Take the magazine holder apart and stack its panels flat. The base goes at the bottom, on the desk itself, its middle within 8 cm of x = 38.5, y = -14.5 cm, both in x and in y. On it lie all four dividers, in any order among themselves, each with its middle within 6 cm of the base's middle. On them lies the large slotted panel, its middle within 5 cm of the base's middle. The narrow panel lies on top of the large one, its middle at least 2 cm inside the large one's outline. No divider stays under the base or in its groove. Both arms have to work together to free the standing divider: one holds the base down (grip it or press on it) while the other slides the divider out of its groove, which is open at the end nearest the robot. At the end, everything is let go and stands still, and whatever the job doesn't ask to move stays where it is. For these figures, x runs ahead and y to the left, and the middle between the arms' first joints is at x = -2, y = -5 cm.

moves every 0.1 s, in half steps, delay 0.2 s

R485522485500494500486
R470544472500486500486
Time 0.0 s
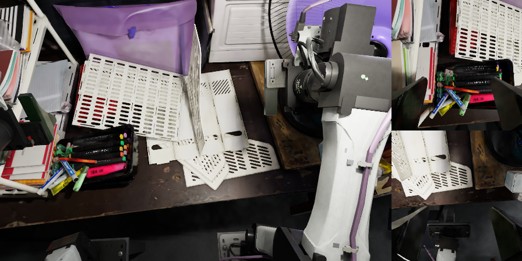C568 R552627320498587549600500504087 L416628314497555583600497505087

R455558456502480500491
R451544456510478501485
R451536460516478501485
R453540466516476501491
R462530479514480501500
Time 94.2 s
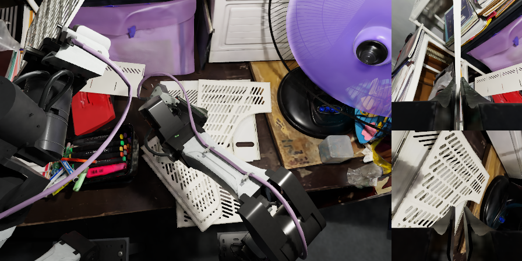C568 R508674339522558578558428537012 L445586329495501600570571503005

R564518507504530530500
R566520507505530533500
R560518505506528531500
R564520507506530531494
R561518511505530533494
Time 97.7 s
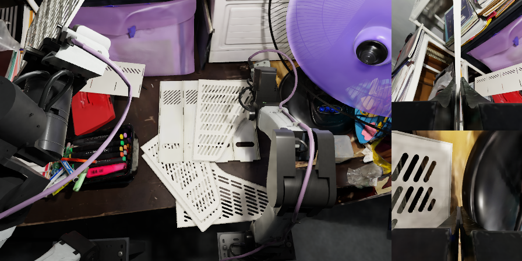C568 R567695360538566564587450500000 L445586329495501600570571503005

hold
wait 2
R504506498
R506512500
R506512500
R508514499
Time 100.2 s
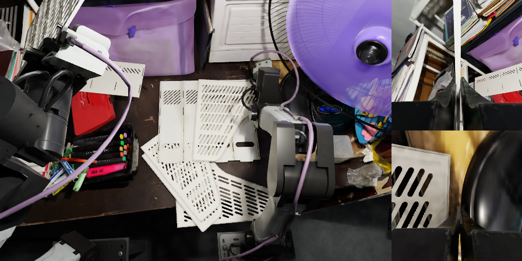C568 R569698363537564567587450500000 L445586329495501600570571503005

R471522484492502501500
R463524481492502501500
R459524481492502501500
R462524477492504501500
R466524473492506501500
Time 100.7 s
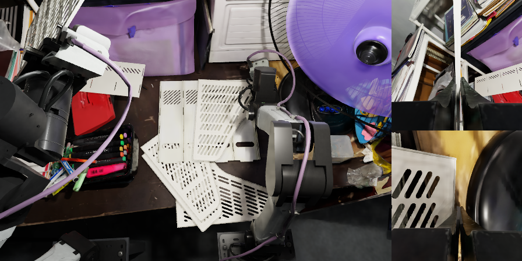C568 R566698364536564568587450501000 L445586329495501600570571503005

R468528471490508503500
R472530470490508501500
R476534470490508501500
R474538470490508501500
R472538470488506503500
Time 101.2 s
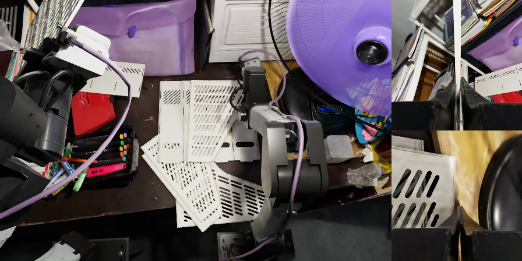C568 R560698365536563569587450501000 L445586329495501600570571503005

R468538469488506503500
R464538469488504505500
R462538469488504505500
R470520468486502505500
R479500464486502505500
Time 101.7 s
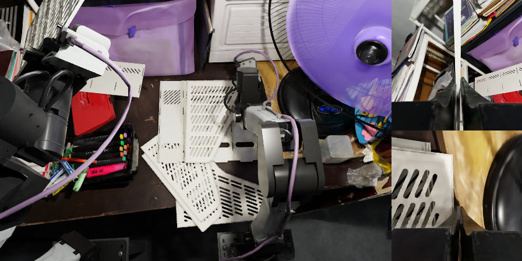C568 R558698365538561569586449498000 L445586329495501600570571503005

R489476467488502503500
R492450473492504503500
R480430468498498500500
R471418462502494498500
R460424449504490494500
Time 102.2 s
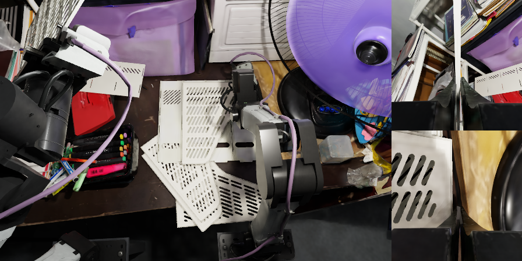C568 R555698361538567564586449503000 L445586329495501600570571503005

R461444437501488490500
R470468429495490488500
R489484439491496487500
R496484448493498487500
R500482450495498488500
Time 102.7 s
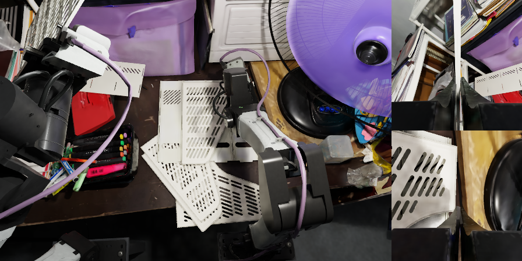C568 R547687357532563571585449508000 L445586329495501600570571503005

R498480448495498486500
R498480452497498488500
R500480456497500488500
R502484456497500488500
R502484456495500488500
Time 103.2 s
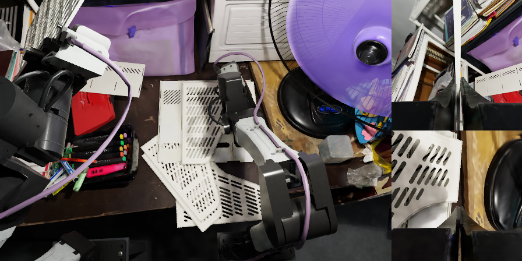C568 R544685353531563571583446511000 L445586329495501600570571503005

R502484456495500488500
R507486460497502490500
R511490465497502490500
R513494467497504492500
R513494469497504492500
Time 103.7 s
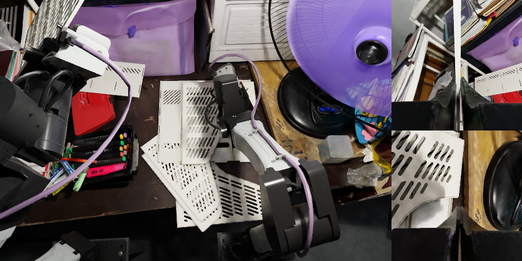C568 R542683351531562572582444513000 L445586329495501600570571503005

R513494469497504492500
R513494469497504492500
R510494475498502494500
R505496484
R503500492
